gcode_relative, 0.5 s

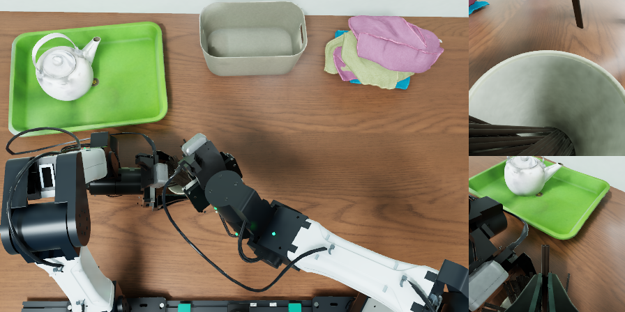R 280 98 206, 71 58 -40, 64 -77 3, 3. L 275 119 63, 6 -97 -23, -100 -7 0, 66. Camera 44 39 904, 33 -3 -94, -1 -100 3

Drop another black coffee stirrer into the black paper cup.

T1 G91 G1 X1.9 Y11.3 Z-47.7 A0.1 B-0.7 C-0.3 S0.0
T2 G91 G1 X0.0 Y0.0 Z0.0 A0.0 B0.0 C0.0 S65.5
